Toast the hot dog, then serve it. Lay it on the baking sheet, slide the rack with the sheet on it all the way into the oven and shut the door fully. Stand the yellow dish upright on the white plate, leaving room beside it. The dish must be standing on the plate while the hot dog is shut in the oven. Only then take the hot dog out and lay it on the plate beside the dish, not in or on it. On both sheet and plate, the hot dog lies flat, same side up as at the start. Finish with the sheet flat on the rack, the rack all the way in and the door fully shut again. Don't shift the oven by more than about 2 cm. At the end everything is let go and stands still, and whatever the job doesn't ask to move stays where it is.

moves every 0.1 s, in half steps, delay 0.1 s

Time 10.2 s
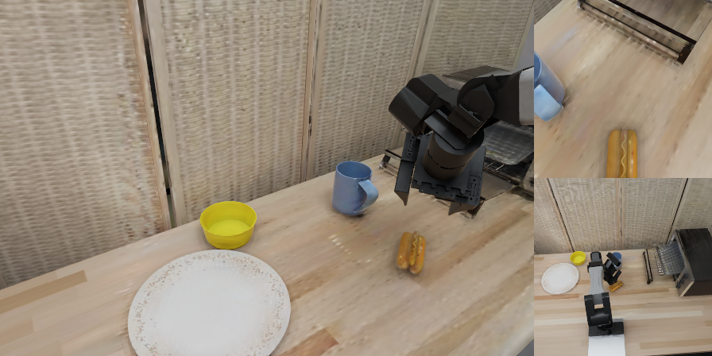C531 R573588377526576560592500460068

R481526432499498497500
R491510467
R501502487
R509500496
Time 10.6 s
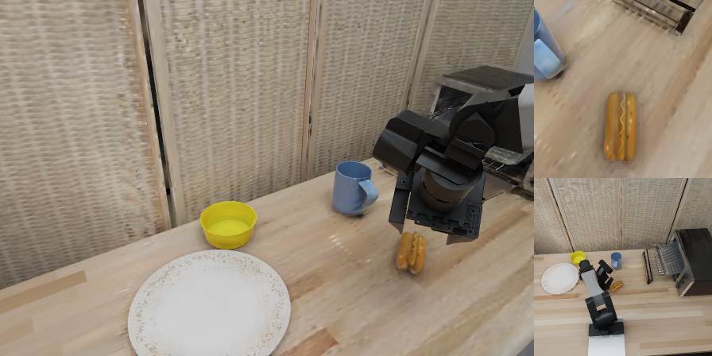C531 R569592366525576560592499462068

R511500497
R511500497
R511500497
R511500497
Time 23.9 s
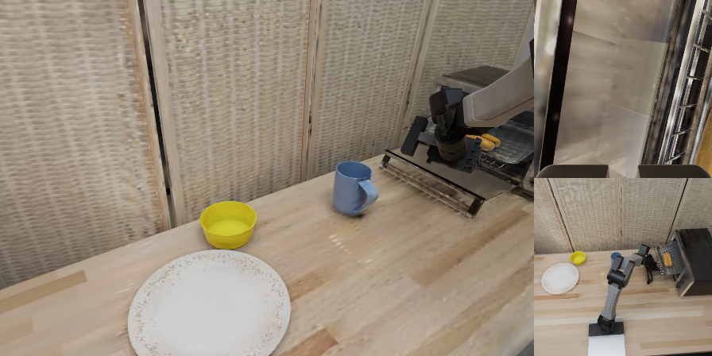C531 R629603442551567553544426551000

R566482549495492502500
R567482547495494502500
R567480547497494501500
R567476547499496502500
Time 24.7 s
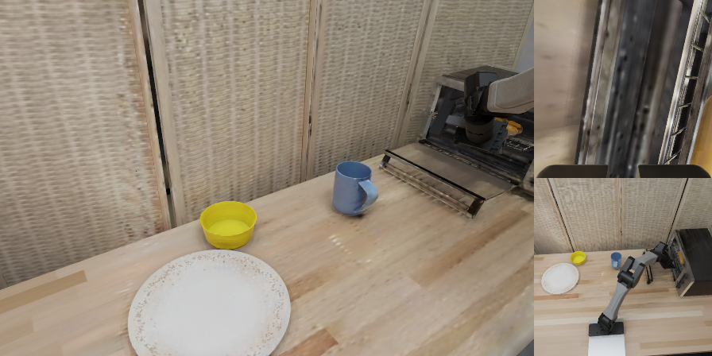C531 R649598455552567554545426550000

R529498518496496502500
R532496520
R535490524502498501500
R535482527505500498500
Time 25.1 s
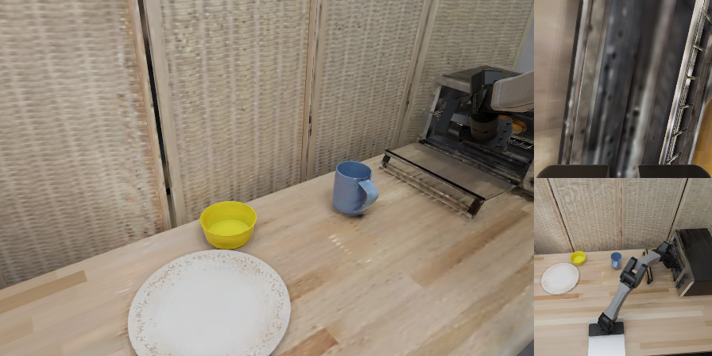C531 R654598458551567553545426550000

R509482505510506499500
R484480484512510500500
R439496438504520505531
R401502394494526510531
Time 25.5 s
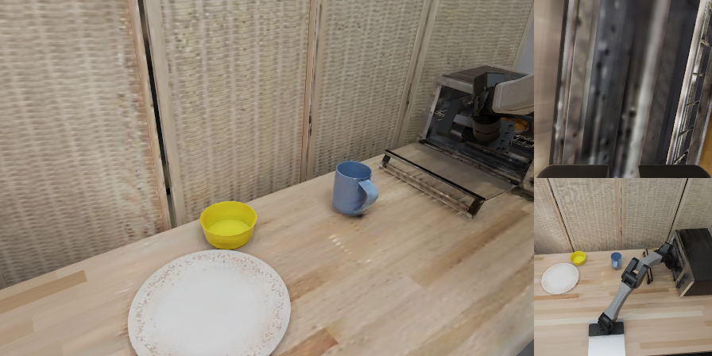C531 R656599459552567553546425548000

R362488374488532516525
R346476365484536521500
R352470368484540521500
R362476362482540520500
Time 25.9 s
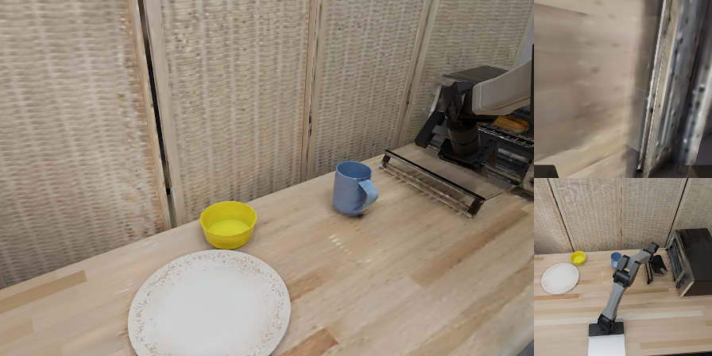C531 R635604440553575539558434548031

R370482381485534519500
R372484400490528517500
R399494447501516514500
R423504486510504510500
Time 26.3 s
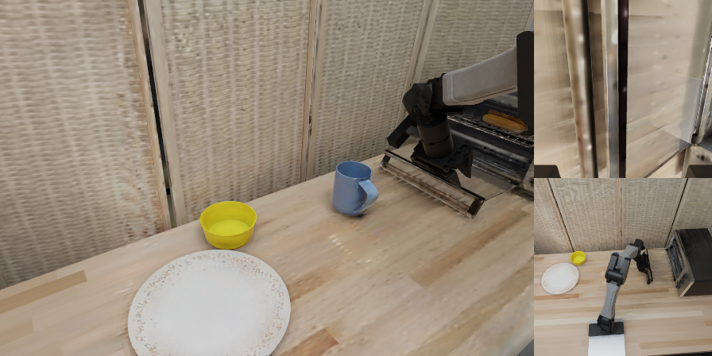C531 R613604426550582527569443544031

R459520507512500507500
R479536516513496505500
R494546503503498502500
R498556487494498499500
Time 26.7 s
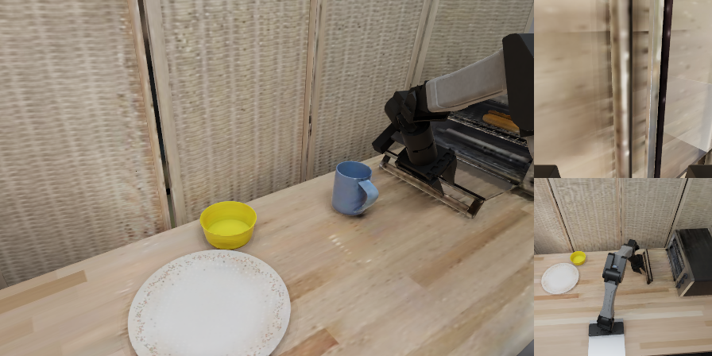C531 R606608425548582530570443543031

R499540486491498500500
R499526490494498499500
R499508497
hold
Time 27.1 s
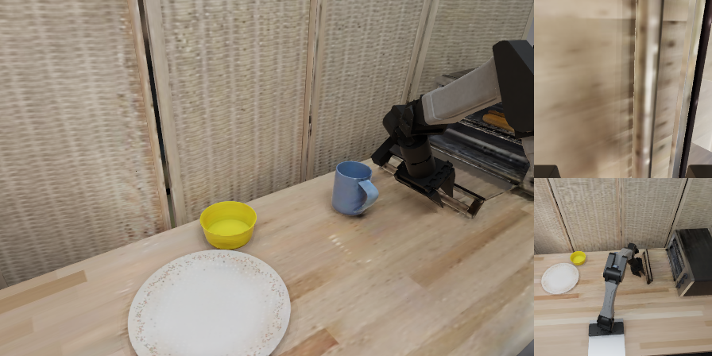C531 R606614423549583528570444545031

hold
hold
hold
hold
R505500503
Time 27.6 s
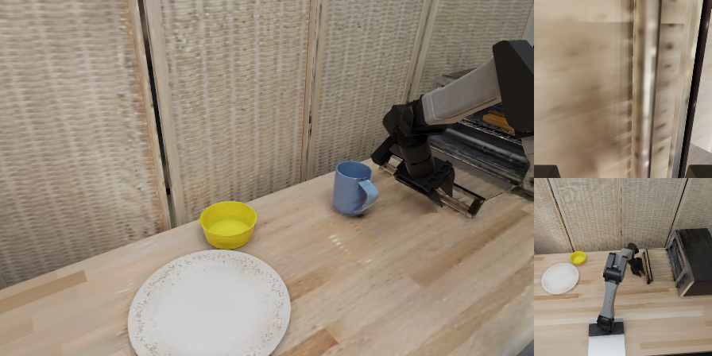C531 R606614424549583528570444544031

R510500506
R516500512
R522502517
R527506522
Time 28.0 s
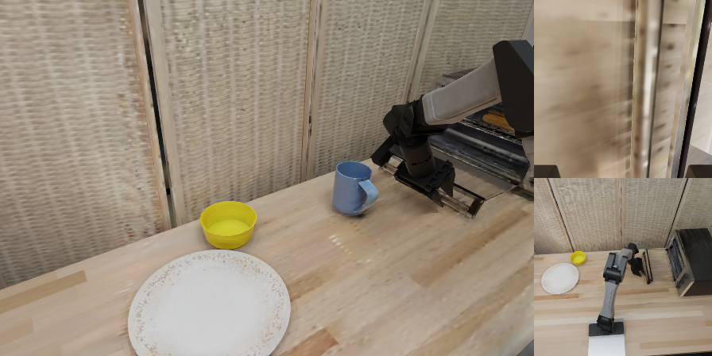C531 R607614424549583528569444546031

R527506525
R519508527
R511508529504498505500
R507510529504498505500
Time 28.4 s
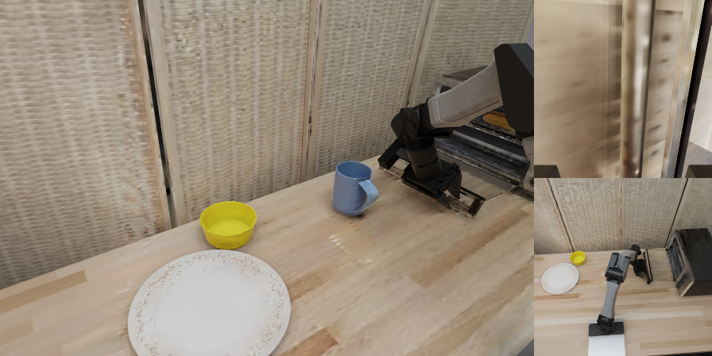C531 R612616425550583526569444546031

R504512525506498506500
R505510524506500506493
R506510522504500505493
R506510517
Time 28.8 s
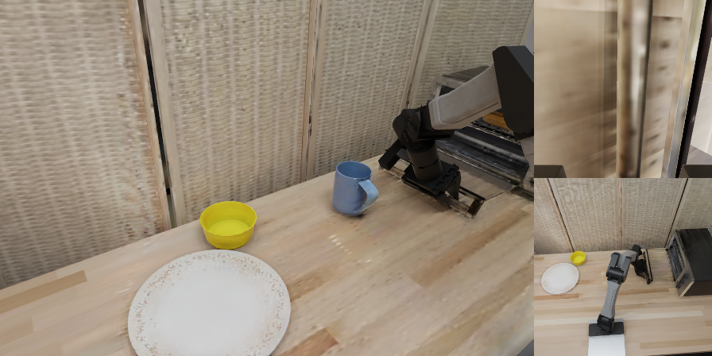C531 R613617427550582527569443546024

R500512512
R498508512
R498508512
R498508512
R498508512
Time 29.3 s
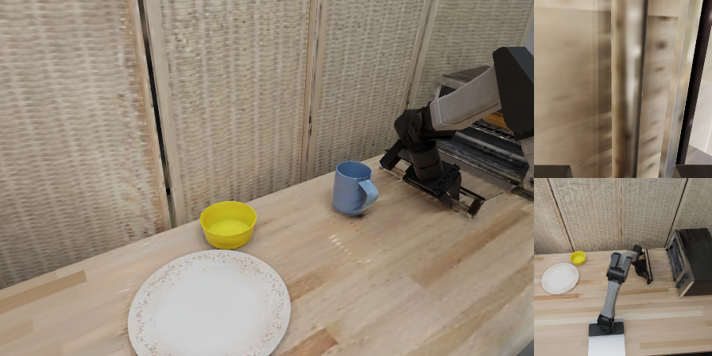C531 R614618427550582527568443546023

R497508510
R497508510
R498508508
R498506508
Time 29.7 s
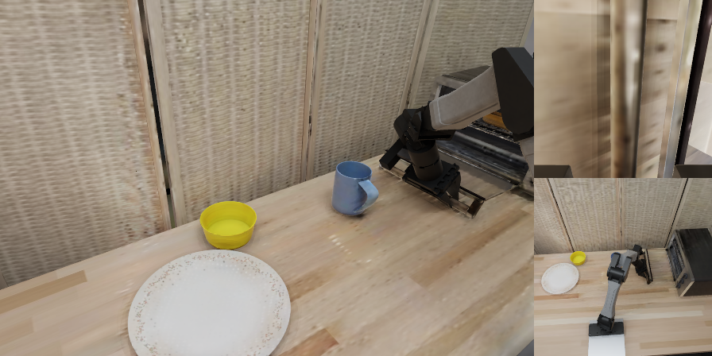C531 R614618428550582527568444546023

R500506504
R500506504
R500506504
R500506504
R500506504
R500506504
R500506504
R500506504
R500506504
R500506504
R500506504503500502493
R500506504503500502493
R500504504503500502491
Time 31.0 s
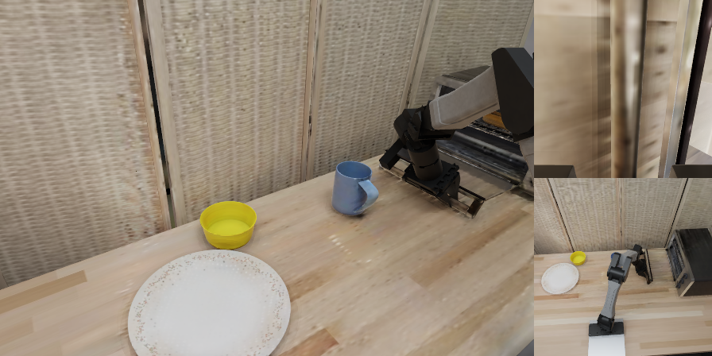C531 R613618428549583527569444546020

R502502505504500500493
R502504505504500500493
R502504505504500500494
R502502505503500499504
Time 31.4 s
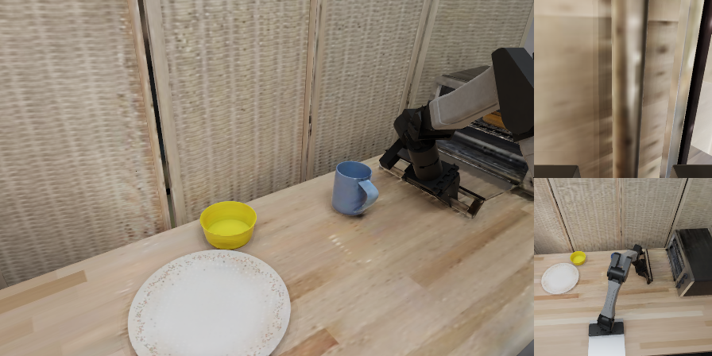C531 R613618428549583527569445546018

R502502505
R502502505
R503502506
R503502506
R502502505
R502502505
R502502505
R502502505
R502502505
R502502505
R502502505
R502502505
R502498505
R500492504
R502482505505500498500
R503472506506500497500
R507456508509500492514
R510442510512500486506
R513420514515500481500
R516400516517498478500
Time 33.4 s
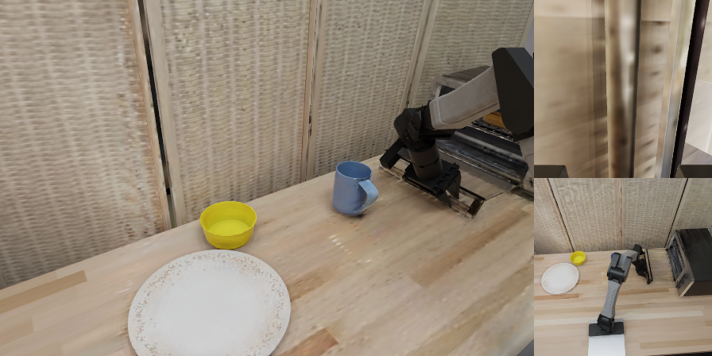C531 R614618428550582528569443545025

R521368519524498470500
R528336523529498461500
R532298525528500463500
R536268525527502465500
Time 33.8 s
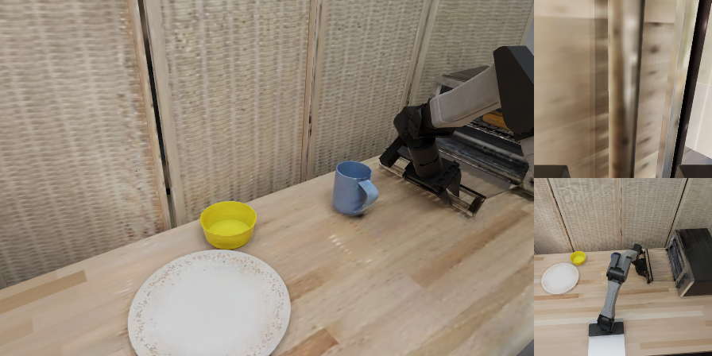C531 R613615428550582528567442547024

R551252536527504469500
R564248545528504470500
R587266554534504469500
R604290552534504464500
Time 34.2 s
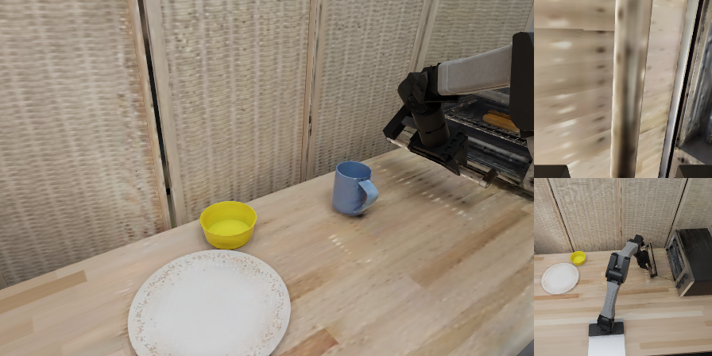C531 R615594433553579531565439546024

R612334542526504462500
R609364534520504461500
R600396531514504462500
R593424527510506462500
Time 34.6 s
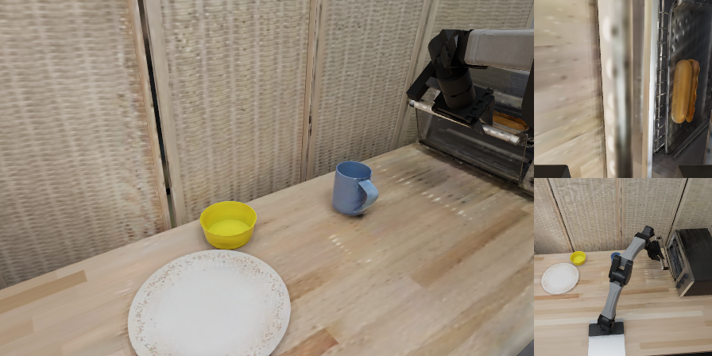C531 R629576444559569542559428535024

R582452521506506464500
R572466520505504466500
R558470519505504471493
R550474517506504473493
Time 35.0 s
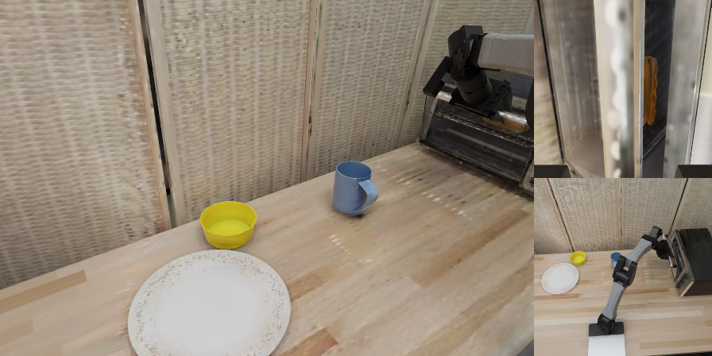C531 R642572450566560545551420530022

R541478509504504477492
R532484504502504480493
R518488496500506484493
R509490489498506487504
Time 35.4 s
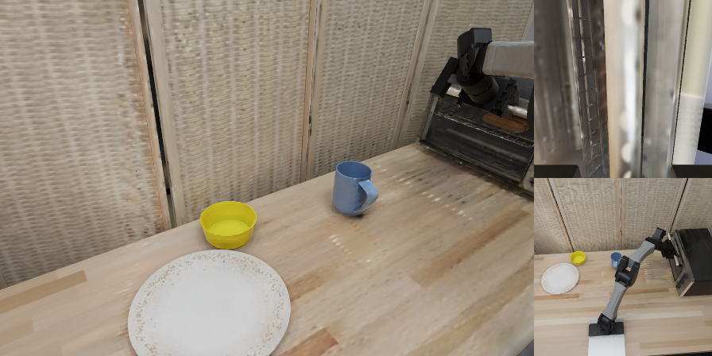C531 R648571454570552548545415528017

R502490485496506491500
R498492483496506491500
R498492483495506493500
R498492483495506493500
